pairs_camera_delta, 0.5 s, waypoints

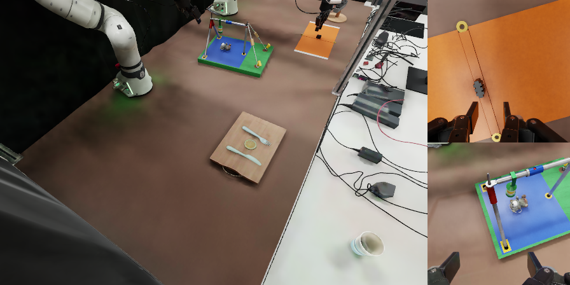R -108 -664 1155, 34 20 92, 73 56 -40, 87. L 700 -762 1428, 3 59 81, -69 59 -41, 36. Camera 845, -2 -56 -83

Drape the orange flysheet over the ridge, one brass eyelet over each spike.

R: position x=+0 y=+0 z=+0 rotation rx=-0.1 ry=+0.0 rz=+0.1 grip=+1 | L: position x=+26 y=+6 z=+19 rotation rx=+1.8 ry=-9.5 rz=-12.5 grip=+1
